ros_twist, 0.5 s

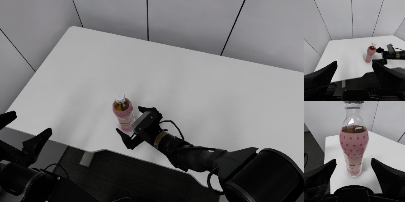R 260 105 101, 40 86 -32, 91 -42 0, 99. L 110 288 278, 89 -13 -43, -14 -99 -1, 99. Camera 20 -39 696, 48 14 -86, 28 -96 0

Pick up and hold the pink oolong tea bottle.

right_twist: {linear: {x: 0.013, y: 0.039, z: -0.019}, angular: {x: 0.00, y: 0.00, z: 0.00}}
right_gripper: {position: 0.095}
left_twist: {linear: {x: 0.000, y: 0.000, z: 0.000}, angular: {x: 0.00, y: 0.00, z: 0.00}}
left_gripper: {position: 0.099}
